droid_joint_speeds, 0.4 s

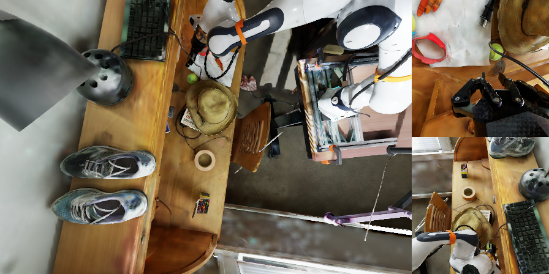R joints -41 48 20 -82 19 151 -24, 754 -302 118, 48 17 -86, 29 90 33, 41. Camera 718 148 944, -1 -6 -100, -99 12 0

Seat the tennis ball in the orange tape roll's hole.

[0.03, 0.08, 0.11, -0.02, -0.11, 0.00, -0.53, 0.52]
